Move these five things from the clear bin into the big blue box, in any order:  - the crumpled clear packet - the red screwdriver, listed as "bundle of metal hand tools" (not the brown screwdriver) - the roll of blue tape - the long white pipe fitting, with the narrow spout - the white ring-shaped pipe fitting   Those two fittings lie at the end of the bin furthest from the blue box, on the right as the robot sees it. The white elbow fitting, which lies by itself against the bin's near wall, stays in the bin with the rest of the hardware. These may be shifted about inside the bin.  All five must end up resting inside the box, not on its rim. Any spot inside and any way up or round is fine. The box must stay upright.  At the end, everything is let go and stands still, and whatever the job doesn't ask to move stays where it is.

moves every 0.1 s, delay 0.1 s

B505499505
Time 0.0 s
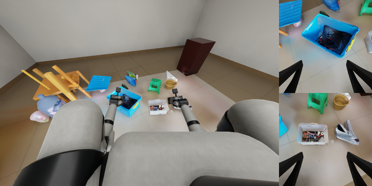C546 R587655381514568572598480500089e574600266 L443652385487565574598520499089e454599267

R502500500 L500502499 B509497510
R502500500 L500502499 B514496514
B517495516
B518494516
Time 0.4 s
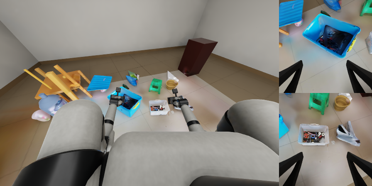C546 R586655383513568572598480501089e574600267 L442652385486565574598520500089e454599268

B518494515
B518494515
B518494515
B519494516
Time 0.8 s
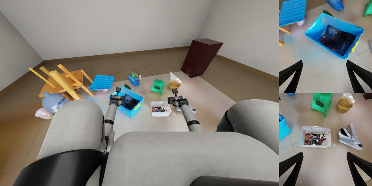C546 R590658381514568572598480499089e576602265 L446654385488565575598520498089e456602268

B519493516
B519493516
B518493516
B518494516
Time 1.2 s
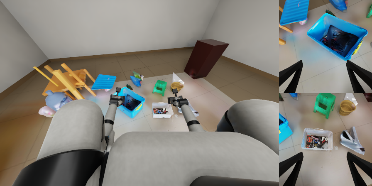C546 R587659382512568572598480502089e576604266 L443656382485565574598520501089e456603265

B518494516
B518494516
B518494516
B518493516
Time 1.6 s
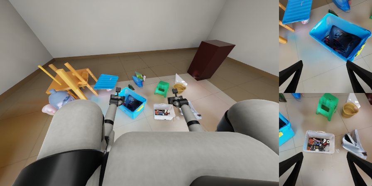C545 R586658386512568572598480502089e576602270 L443654386486565574598520501089e456602269

B518493516
B519493516
B519494515
B519494516
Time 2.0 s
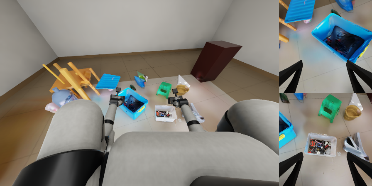C546 R585659382514568572598480500089e572603267 L441656386487565574598520499089e452603268

B518494516
B518494516
B518493516
B518493515
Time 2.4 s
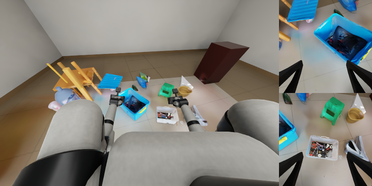C545 R586658386513568572598480500089e574602270 L443654389487565574598520500089e454602271

B518493516
B518494516
B518494516
B518494516
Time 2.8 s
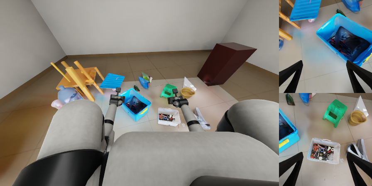C545 R584664384513568572598480500089e572608268 L440660387487565574598520500089e451608269

B518494515
B518493516
B518493516
B518493516
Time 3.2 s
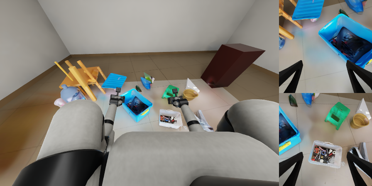C546 R585660382512568572598480502089e575604267 L442656383486565574598520501089e455604266

B518493516
B518494516
B518494516
B518494516
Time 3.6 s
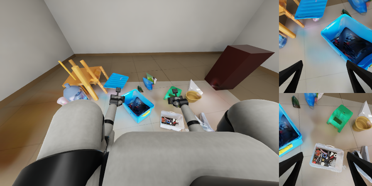C546 R586661380514568572598480500089e573605265 L442657384487565574598520499089e453605267

B518494515
B518494515
B518493515
B518493516
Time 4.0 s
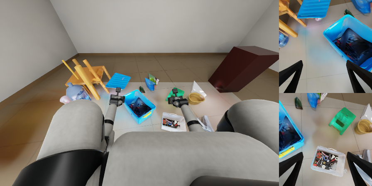C546 R587660383513568572598480501089e576604268 L444657385486565574598520500089e456604268

B519494516
B518494516
B518494516
B518494516
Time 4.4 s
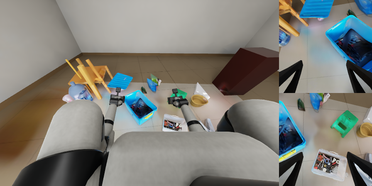C545 R586658385513568572598480501089e575602269 L442654387486565574598520501089e455602269

B518494516
B519494516
B519494516
B519495516
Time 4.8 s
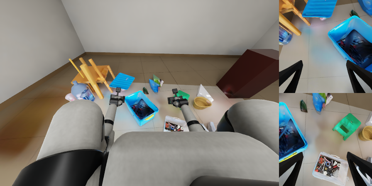C545 R586657386513568572598480501089e575602270 L442654387486565574598520501089e454602270

B519495516
B519495516
B519495515
B519495515
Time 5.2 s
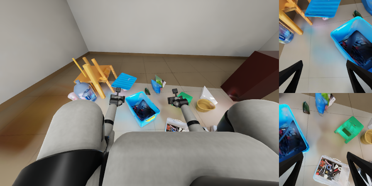C546 R586662383512568572598480502089e576607267 L442659382485565574598520502089e456606265

B518495516
B518495516
B518495516
B519495516
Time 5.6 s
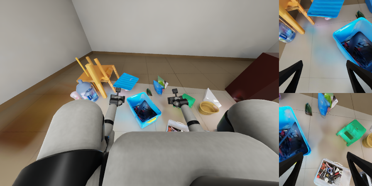C546 R586660382513568572598480501089e574605267 L442657384486565574598520500089e454604267

B519495516
B519495516
B519495516
B519495516
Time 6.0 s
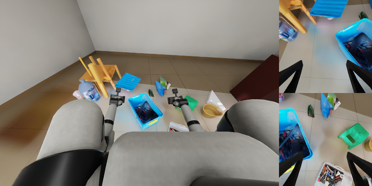C546 R587661385513568572598480501089e575605269 L443657387486565574598520500089e455605270

B519495515
B519495515
B518496516
B518496516
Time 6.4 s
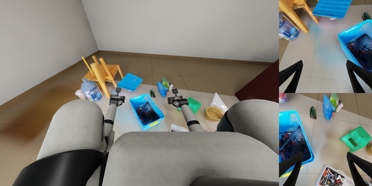C545 R588656385513568572598480502089e577600269 L444653386486565574598520501089e457600269

B518495516
B519495516
B519495516
B519495516
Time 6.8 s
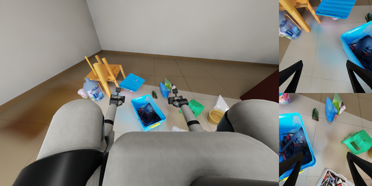C546 R587655381513568572598480502089e577599265 L443652382486565574598520501089e456599265

B519495516
B519495516
B519495516
B519495516
